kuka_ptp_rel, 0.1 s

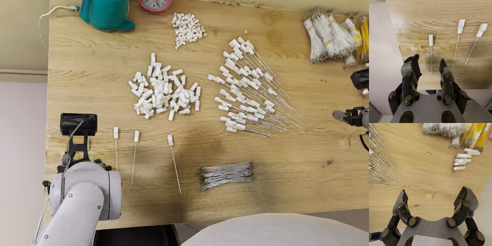R joints -98 -57 113 -109 -70 -20 68, 367 -496 114, 49 -19 -85, 18 -93 31, 121. L joints 107 -75 -69 -122 85 24 -73, 251 184 35, 32 0 -95, -1 -100 0, 47. Camera 152 201 857, 22 -29 -93, -7 -96 28

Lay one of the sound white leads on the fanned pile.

L: PTP_REL {A1 0.15, A2 -0.13, A3 0.18, A4 0.49, A5 0.14, A6 0.03, A7 0.87}
L: GRIP(25.1)
